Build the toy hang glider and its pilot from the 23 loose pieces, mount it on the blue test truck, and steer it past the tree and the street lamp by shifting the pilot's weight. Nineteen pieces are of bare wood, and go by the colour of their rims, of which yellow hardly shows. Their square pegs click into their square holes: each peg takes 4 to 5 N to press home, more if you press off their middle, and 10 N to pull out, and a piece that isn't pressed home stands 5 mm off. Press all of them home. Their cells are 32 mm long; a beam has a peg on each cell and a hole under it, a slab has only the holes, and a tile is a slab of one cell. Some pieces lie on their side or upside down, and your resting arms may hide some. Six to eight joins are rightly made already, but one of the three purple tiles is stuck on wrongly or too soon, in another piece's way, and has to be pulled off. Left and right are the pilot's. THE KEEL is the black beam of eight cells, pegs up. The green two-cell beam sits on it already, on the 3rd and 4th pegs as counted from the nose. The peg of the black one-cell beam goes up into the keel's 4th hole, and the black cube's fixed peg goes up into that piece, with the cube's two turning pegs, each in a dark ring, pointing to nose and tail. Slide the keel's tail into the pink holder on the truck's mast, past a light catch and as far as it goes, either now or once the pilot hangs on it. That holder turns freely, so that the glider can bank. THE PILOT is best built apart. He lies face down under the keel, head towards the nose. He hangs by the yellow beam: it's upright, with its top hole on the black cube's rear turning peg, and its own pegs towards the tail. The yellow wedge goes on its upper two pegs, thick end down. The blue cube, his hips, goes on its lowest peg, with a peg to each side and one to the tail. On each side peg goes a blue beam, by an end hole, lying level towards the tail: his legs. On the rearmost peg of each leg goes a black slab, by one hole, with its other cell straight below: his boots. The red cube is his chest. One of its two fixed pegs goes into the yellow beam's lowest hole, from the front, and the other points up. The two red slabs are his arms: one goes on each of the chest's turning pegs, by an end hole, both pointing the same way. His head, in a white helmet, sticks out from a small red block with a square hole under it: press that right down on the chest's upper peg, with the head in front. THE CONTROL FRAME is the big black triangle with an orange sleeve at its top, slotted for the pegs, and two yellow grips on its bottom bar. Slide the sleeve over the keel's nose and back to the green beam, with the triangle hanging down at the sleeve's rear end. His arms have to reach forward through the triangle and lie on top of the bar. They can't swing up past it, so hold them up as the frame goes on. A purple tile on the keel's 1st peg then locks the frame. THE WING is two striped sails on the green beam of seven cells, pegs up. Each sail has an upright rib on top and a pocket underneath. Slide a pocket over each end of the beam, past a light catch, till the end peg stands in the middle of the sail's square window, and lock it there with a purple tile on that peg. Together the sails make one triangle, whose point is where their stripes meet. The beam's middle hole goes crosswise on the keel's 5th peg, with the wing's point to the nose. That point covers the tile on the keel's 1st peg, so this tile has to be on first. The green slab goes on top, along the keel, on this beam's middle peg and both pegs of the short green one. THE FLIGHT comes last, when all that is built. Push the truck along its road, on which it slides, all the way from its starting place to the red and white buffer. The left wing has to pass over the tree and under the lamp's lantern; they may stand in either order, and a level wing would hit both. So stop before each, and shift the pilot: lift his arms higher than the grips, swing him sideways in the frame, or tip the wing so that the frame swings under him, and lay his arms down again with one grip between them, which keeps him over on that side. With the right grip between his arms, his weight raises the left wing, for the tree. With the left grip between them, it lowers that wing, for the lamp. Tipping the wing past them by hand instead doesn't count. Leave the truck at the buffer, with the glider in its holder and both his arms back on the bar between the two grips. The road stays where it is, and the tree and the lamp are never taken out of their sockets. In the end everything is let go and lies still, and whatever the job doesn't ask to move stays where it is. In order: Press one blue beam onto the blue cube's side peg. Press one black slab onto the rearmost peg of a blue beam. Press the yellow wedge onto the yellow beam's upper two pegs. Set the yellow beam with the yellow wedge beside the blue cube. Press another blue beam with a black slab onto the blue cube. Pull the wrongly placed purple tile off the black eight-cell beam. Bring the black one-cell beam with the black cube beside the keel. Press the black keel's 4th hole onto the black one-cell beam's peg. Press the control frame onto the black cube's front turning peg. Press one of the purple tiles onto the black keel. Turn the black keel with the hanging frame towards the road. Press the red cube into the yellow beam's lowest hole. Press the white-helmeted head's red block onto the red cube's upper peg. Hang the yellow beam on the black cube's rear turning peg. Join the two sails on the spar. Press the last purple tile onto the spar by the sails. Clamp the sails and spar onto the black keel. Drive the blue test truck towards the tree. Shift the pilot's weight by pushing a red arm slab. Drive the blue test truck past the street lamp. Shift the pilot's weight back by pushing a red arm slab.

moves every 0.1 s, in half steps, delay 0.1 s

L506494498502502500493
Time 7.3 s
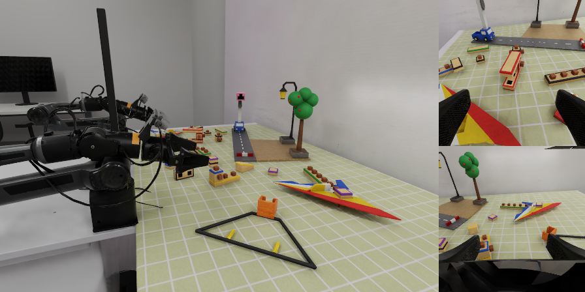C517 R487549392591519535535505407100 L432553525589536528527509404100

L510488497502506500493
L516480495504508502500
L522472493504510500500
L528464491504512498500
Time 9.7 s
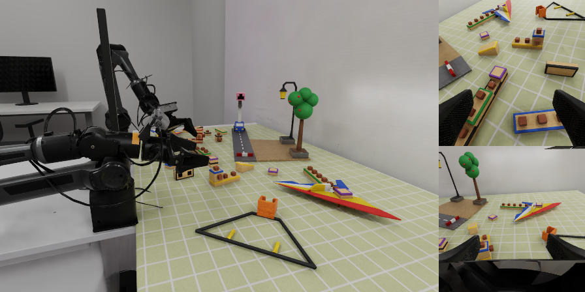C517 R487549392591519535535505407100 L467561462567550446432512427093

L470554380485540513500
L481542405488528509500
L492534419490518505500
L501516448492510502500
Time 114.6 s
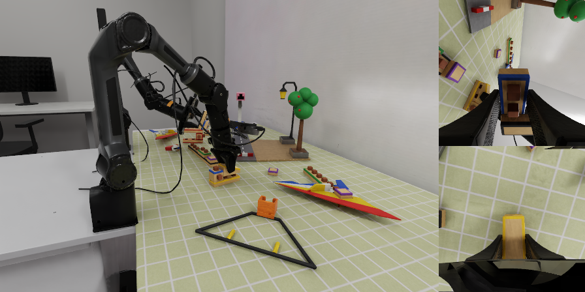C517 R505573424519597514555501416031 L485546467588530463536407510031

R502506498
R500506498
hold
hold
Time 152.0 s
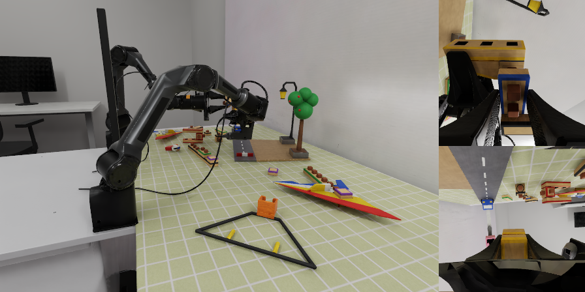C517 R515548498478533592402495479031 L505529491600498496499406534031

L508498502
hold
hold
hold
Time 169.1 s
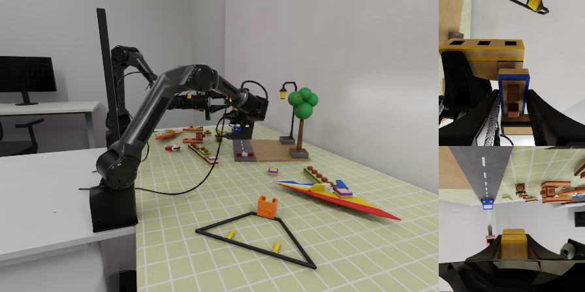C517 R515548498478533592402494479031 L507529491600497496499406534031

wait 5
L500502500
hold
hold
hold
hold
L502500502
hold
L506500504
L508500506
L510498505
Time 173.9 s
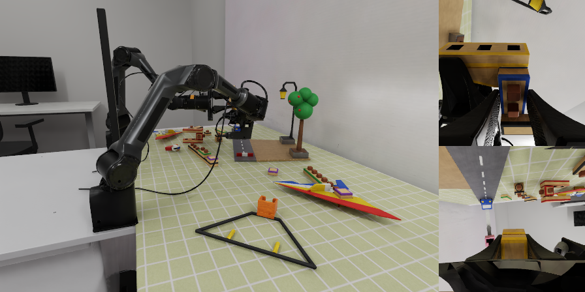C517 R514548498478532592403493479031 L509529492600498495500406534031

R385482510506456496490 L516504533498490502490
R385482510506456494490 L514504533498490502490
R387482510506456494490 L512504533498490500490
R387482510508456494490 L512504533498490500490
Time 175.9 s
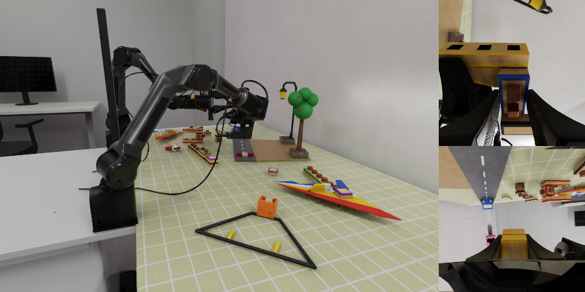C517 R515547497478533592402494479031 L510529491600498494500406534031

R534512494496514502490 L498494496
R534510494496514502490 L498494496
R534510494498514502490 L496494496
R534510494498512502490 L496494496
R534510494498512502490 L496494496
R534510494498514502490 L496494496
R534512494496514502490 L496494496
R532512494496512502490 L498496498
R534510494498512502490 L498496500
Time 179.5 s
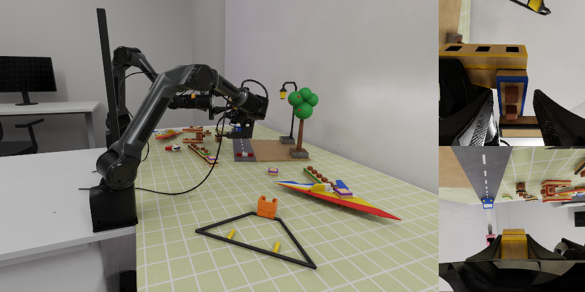C517 R515547497478533592402495479031 L510528492600497496499406534046

R504502498 L496498498
R504502498 L496498496
R504500500 L496498496
R504500500 L496498496
R504500498 L496498496
R504502498 L496498496
R504502500 L496498496
R506502498 L498500496
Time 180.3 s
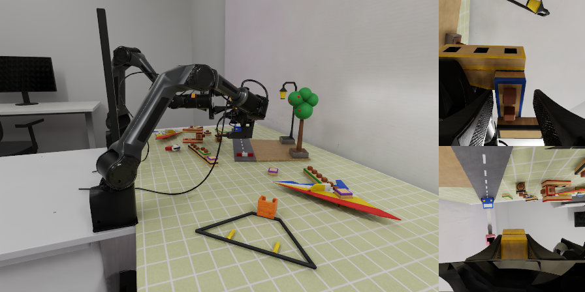C517 R515547497478532592402495479031 L510528492600497496499406535046

R504500498 L498502498
R504502500 L498504498
R504502500 L498502498
R504500498 L498502498
R504500498 L498504498
R504502500 L498504498
R504502498 L498504498
R504502498 L498504498
R504502498 L498504498
R504502498 L498504498
R504502500
R506502500
R506500500
R506500500
R506500500
R506500500
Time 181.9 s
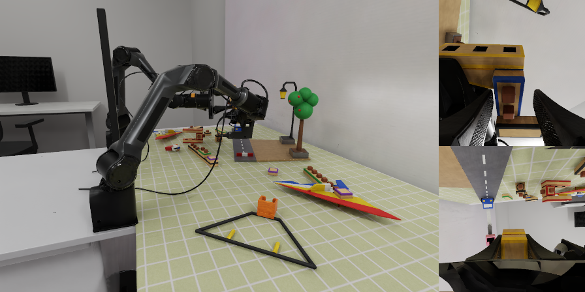C517 R515547497478533592402495479031 L510528492600497495499406535046

R504500500
R504500500
R504500500
R504500500 L476502503
R504500500 L450504505
L433510527502494506514
L430510542503492510514
L438520577505486524508
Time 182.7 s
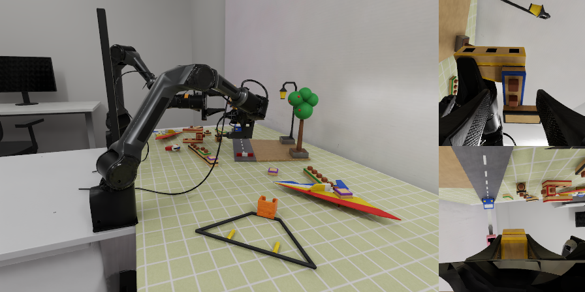C517 R515547497479533592402495480031 L502530494600501495502406534057

L445536603508482536500
L449550628508476546500
L449556634507474550500
L447558637505474554500
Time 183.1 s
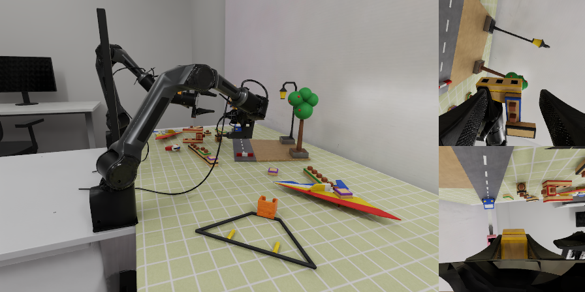C517 R515547497479533592402494480031 L492534511598519507516407533061

L445558637503472556500
L445554637499472556500
L449546636497472556500
L447542637491470556500
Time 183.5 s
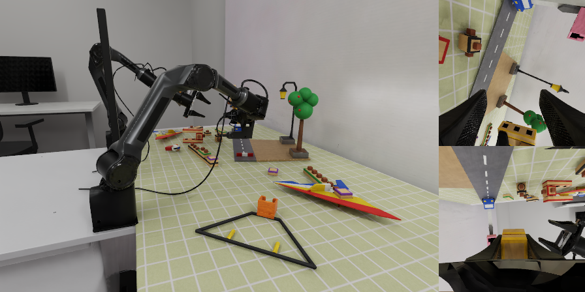C517 R515547497479533592402495480031 L482544534584549522539416537061

L447544639489472558500
L445550639483472561500
L443552639479474561500
L443552637473476561500
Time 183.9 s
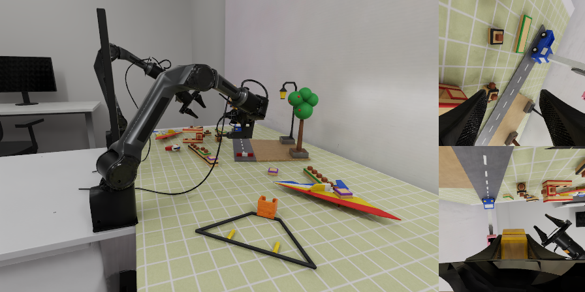C517 R515547497479533592402495480031 L473550557560574530556434550061

L441552637471478559500
L441550633469480554500
L439548629469482552500
L446544613472486545500
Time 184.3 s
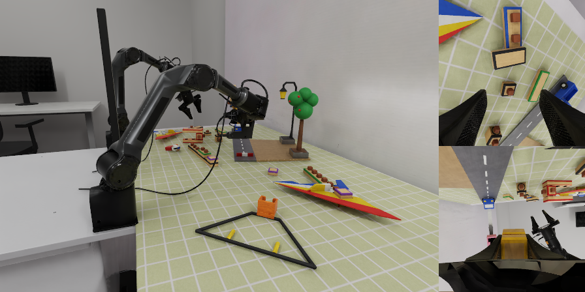C517 R515547497479533592402495480031 L464558580530593523565463567061

L451544602472488537500
L462546574479492527500
L471550553485494519500
L485536527491498512500
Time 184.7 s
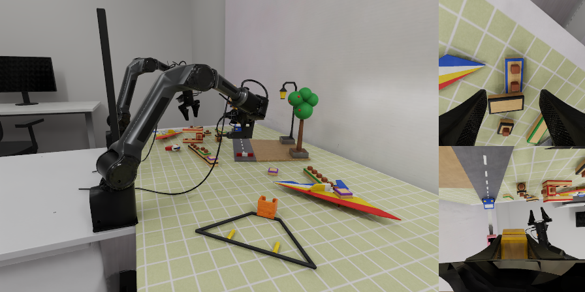C517 R515547497479533592402495480031 L457565596510599512565485575061

L493520514496500506500
L498506508
L500502506
L498504506
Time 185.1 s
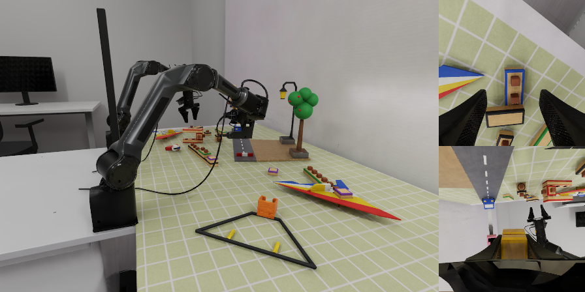C517 R515547497479533592402495480031 L456568598507599510565488575061

L498504506
L498504506
L498504504
L498504504
L498504504
L498504504
L498504504
L500504504
L500502504
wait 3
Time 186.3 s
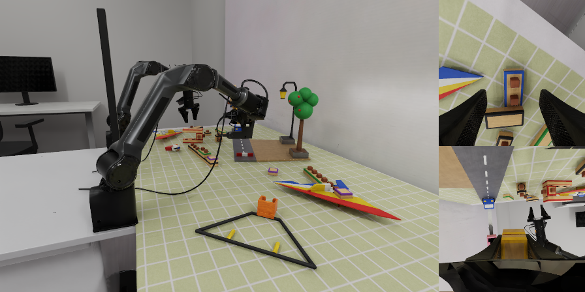C517 R515547497479533592402495480031 L456569599506599509565489575061

hold
L502506500498500500500
L502512500
L504518500496500502500
L504518500
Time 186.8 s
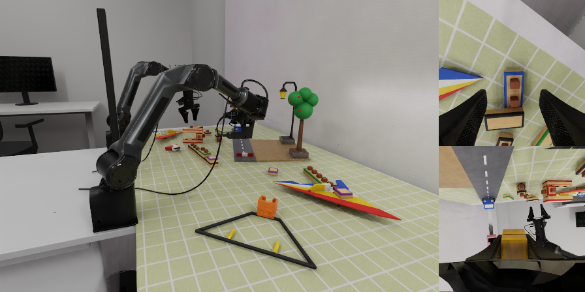C517 R515547497479533592402495480031 L456570599506599509565490575061

L506518500496498502500
L506516500496498502500
L506514500496500502500
L504516498496500502500
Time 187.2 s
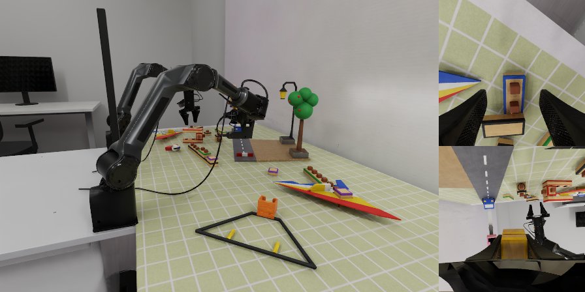C517 R515547497479533592402495480031 L456573600504600507565492575061

L504518498494500502500
L506518498
L506518498496498502500
L506516498496498502500
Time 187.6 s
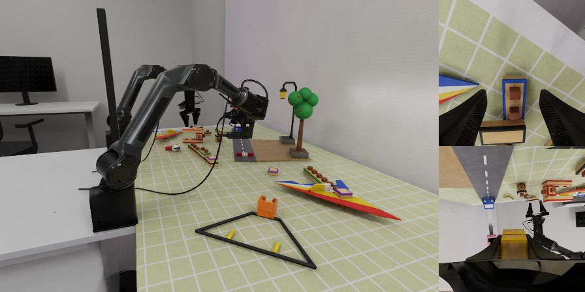C517 R515547497479533592402495480031 L456576600503600505565495575061

L504512498
L506512496496500502500
L504514496
L504516496496498502500
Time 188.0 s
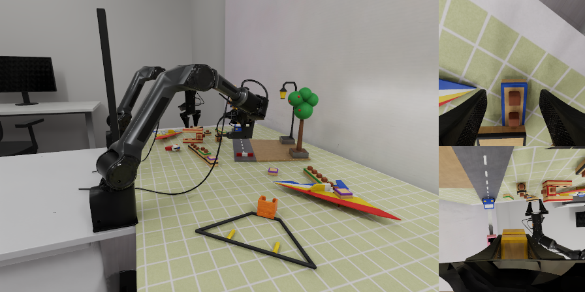C517 R515547497479533592402495480031 L456578600501600503565497576061

L504518496
L506518496496500502500
L506512496496500500460
L506504496498500500460
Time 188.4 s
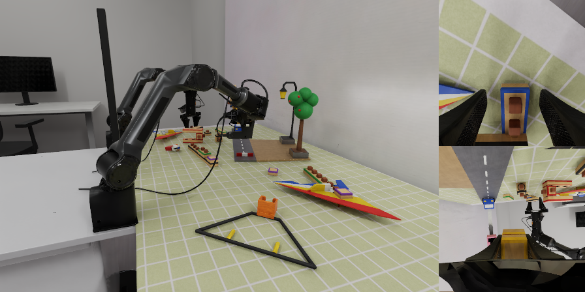C517 R515547497479533592402495480031 L456581600500600501565499576054

L506500496498498500460
L504500496498498500469
L504500494498500498470
L504500494500500498470
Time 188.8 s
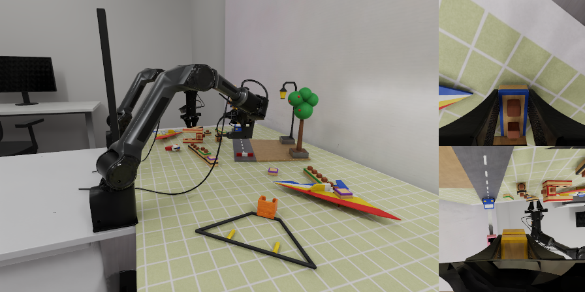C517 R515547497479533592402495480031 L456581600499600501565500576031

L504500494
L504500496
L504500494
L504500494
L504500494
L504500494
L504500494
L504500494
L502500496
hold
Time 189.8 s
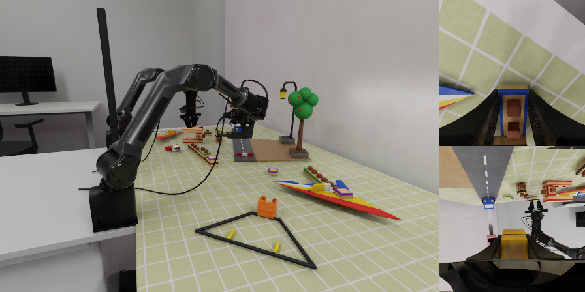C517 R515547497479533592402495480031 L456581600499600500565500576031

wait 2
L502500496
hold
R501498488497498486490 L505478478496502498490
R501496478493496472490 L510458460492506494490
R498496466488492457490 L520448425489510487490
R496500460485488447490 L527444395483516483490
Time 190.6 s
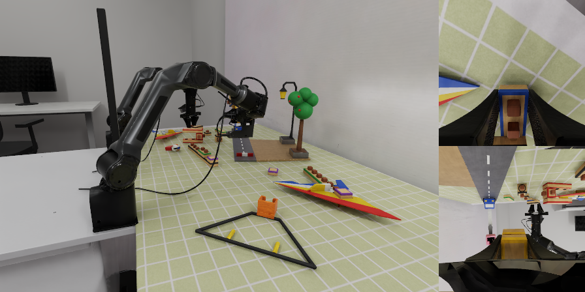C517 R515546496481536591402501479031 L457578597502600499566500575031

R492502458483484441490 L533448368479520479490
R490504455481482437490 L538450354477522477490
R492506454481482437490 L540448348477524475490
R492506454479480437490 L540448348479524473490
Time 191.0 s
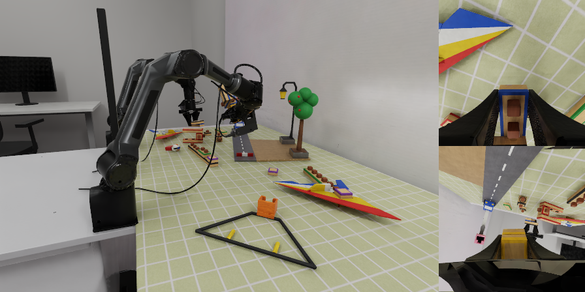C517 R514544489486548587409529470031 L461570576512598487573501568031

R492504456479478437490 L542446348479526471490
R492504456479478435490 L542448350480528469490
R492504456479476437490 L542446350482528469490
R492504458479474437490 L540446352482530467490
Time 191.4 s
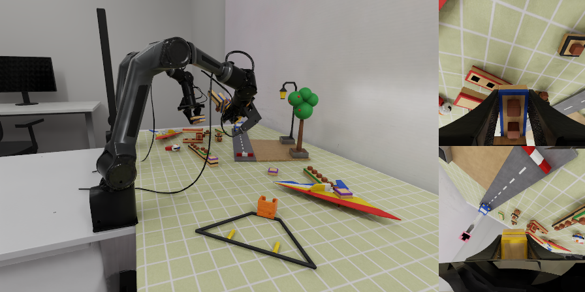C517 R512544480494560580427553456031 L467562550522593472582497557031

R494502458479472439490 L540446352482530467490
R494502458477472439490 L542446352482532467490
R494502456477470439490 L542444352482532467490
R496502458477470439490 L542442352480534467490
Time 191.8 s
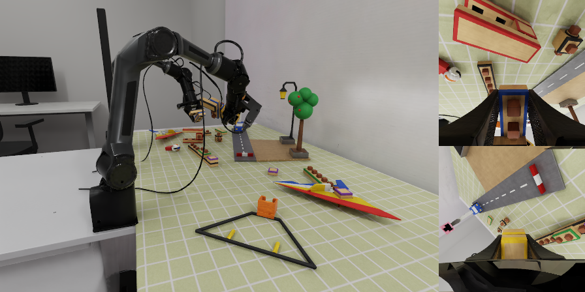C517 R511543473504568573455566440031 L473554525531585457590488542031

R496502458477468439490 L540442352480534467490
R498500458475468439490 L540442350478534467490
R498500458475468441490 L540442350478534469490
R498498460477468443490 L540440350475534471490
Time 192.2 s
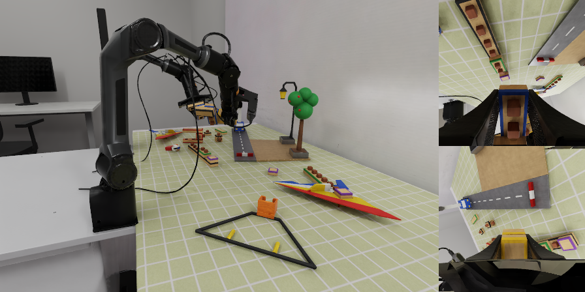C517 R509542465513574566487568427031 L479546501534574441594477525031

R500498466479470449490 L539440358475532471490
R500498470480472453490 L541440364475530473490
R501498476482476459490 L540456380479524477490
R503498478484480463490 L538468394481518481490
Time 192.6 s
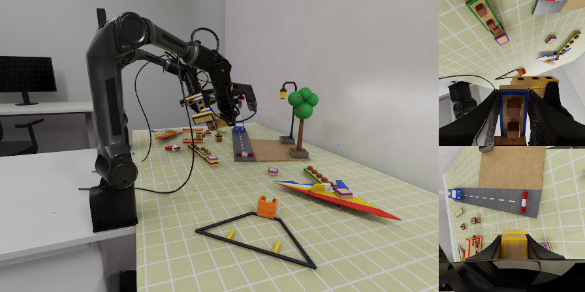C517 R508542459522576561515559421031 L483537477530560426594466511031

R505498488489486475490 L534490416489510487490
R506498496495492484490 L534506432492504492490
R508500502497496490490 L528508459496500494490
R506500502498496492490 L521500479
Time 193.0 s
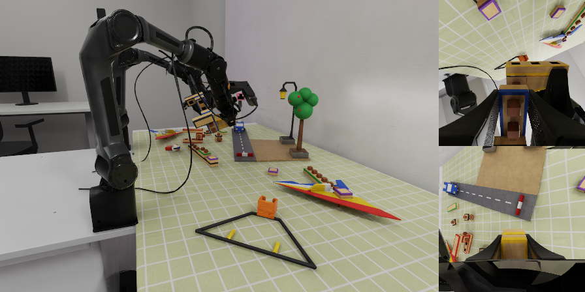C517 R507541457526576559526553420031 L487537463528554421592462507031

R506500504498496494490 L516494493
R506500504498498494490 L512490497
R506500504498498494490 L512490499
R506500502498498494490 L512490499
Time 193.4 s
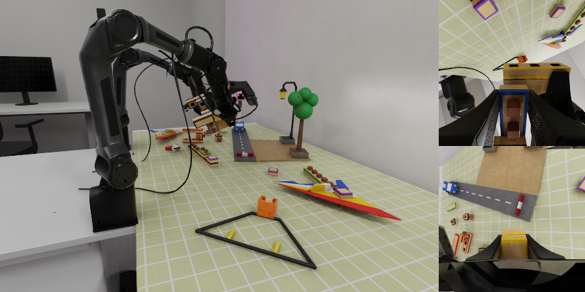C517 R507541457526576559527553420031 L488538462529554421592462507031

R506500504 L512490499
R506500504 L512490499
R506500504 L512492499
R506500504 L510494499
R506500504 L508496500
R506500502 L506498500
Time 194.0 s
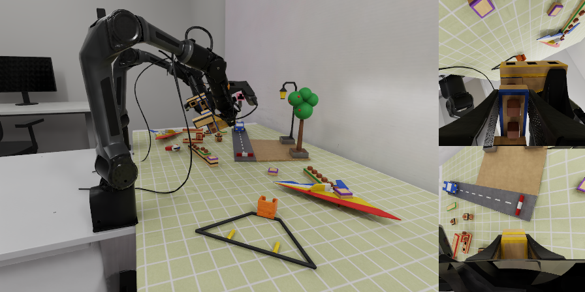C517 R507541457526576559528553420031 L488537462530553421592461508031

R506500502 L506498500
R504500502 L504498500
L504498500
L504498500
L504498500
L504498500
L504498500
hold
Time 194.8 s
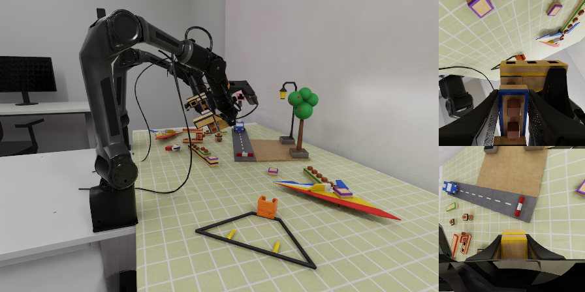C517 R508541457527576559529552420031 L489537462530553421591460508031

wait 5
L502504494
L503506490498502502490
L503508488
L501506486
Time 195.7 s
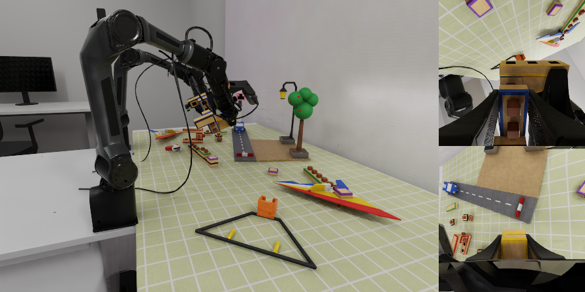C517 R508541457527576559529552420031 L489538461529553420592461508031

L501506486498502502490
L499504490
L498502494
L498500496
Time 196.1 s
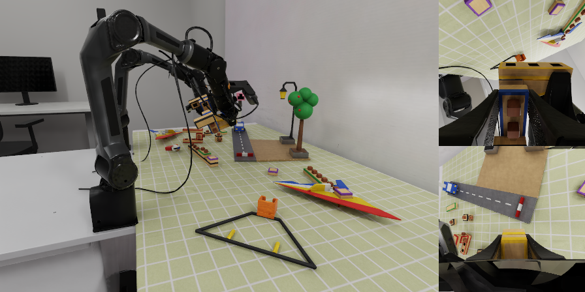C517 R508541457527576559529552420031 L490539460529552420592462508031

L498500496
L498500496
L496500498
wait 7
L496500498
L496500498
L496500498
L496500498
hold
hold
hold
hold
hold
hold
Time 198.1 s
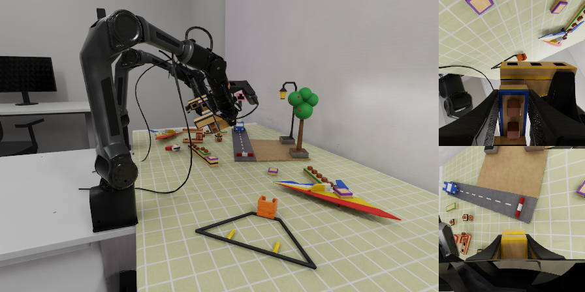C517 R508541457527576559529552420031 L490539459528552420592462508031

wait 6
L502502498
L502504496
L502506494
L502506494
L504508494
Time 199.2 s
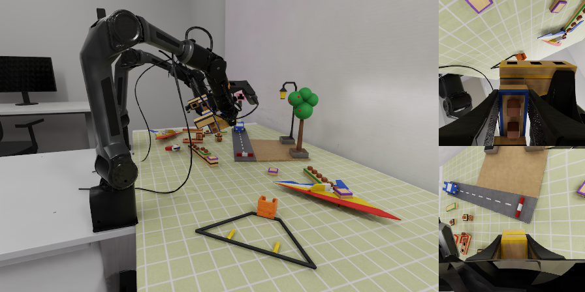C517 R508541457527576559529552420031 L490539458529552420592461508031

L504508494
L502510492
L502510494
L502510494
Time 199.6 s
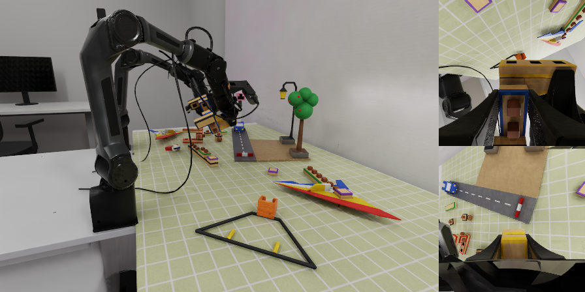C517 R508541457527576559530551419031 L490539458529552420592461508031

L502510496
L502510494
L500510494
L502508496
L502510494
L500510494
L502510496
L500510494
L500508494
L502510496
L502510496
L502510494
L502510494
L502510496
L502510496
L502508494
L502508494
L502510496
L502510496
L502510494
L502510496
L502510496
L500510494
L500506502
L498504506
L498502508
L495500512
L491498516
L491498516
L491496514
